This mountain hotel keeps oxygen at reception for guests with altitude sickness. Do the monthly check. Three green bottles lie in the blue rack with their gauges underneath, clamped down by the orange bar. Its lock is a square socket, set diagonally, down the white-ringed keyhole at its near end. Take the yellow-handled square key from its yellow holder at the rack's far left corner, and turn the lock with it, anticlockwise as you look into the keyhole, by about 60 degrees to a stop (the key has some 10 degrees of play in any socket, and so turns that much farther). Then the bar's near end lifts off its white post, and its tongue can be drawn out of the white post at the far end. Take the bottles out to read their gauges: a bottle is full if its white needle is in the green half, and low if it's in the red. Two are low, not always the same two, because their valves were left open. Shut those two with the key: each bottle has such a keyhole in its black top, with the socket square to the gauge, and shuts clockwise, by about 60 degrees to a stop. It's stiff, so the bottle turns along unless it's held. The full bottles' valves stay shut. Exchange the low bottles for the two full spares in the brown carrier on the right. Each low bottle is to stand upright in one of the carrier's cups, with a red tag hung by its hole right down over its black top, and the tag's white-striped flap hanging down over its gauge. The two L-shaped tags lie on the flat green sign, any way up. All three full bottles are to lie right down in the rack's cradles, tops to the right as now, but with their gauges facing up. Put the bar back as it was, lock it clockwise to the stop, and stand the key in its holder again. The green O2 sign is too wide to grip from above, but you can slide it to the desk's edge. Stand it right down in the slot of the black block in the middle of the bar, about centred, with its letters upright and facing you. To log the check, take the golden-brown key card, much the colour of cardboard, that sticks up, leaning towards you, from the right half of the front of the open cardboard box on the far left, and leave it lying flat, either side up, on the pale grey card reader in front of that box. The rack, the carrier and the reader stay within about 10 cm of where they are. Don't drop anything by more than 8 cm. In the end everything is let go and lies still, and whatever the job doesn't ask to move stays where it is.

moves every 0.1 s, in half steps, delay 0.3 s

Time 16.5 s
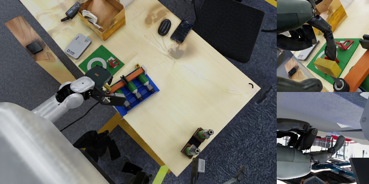C573 R577682229548582532564443551097e492665165 L465697317498600500449499414035e397665264

L553444560500534494500
L556480557501536496500
L548538540504532501505
L544576527507530501505
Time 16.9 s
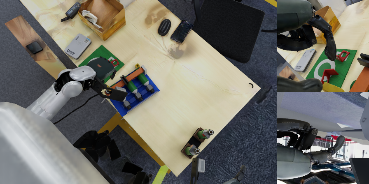C573 R577682229548582532564443551097e492665165 L472685323501600497435498424035e401665274

L525574511504522504505
L514548509503514503505
L508522503501508501500
L499508501
